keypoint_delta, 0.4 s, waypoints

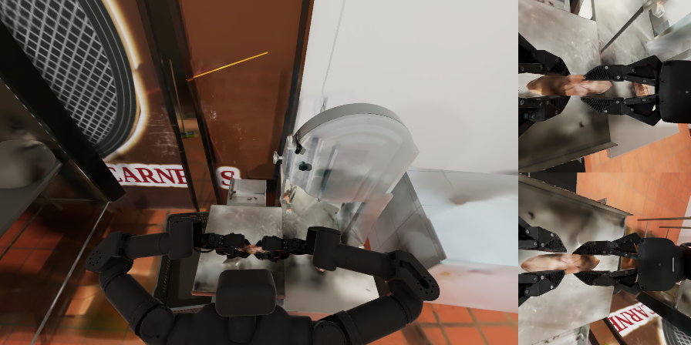R -2 929 392, -65 73 22, 4 -26 97, 29. L -48 941 396, 61 77 18, -4 26 -97, 32. Camera 1602, 0 74 67, 100 0 0

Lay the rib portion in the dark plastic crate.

R500500500498507474501492527 L500500500501492531499508470
